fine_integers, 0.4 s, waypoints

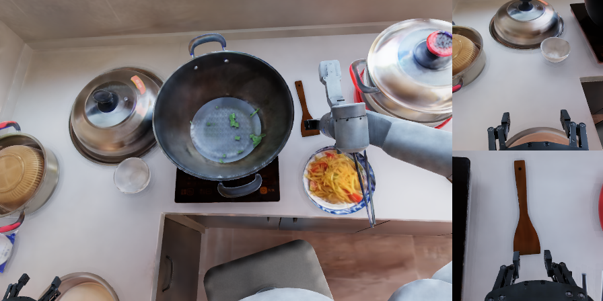R 438 -301 85, 46 -8 -89, -22 -98 -2, 34. L 259 425 208, 76 -31 -57, -37 -93 1, 70. Camera 146 -56 874, 36 1 -93, -31 -94 -13
43801,-30104,8502,29995,-3376,7423,3444,25858,42535,20848,25887,-4888,13467,7040

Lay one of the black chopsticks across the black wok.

34402,-39906,6922,28585,-5000,8882,3534,25858,42535,20848,25887,-4889,13467,7040
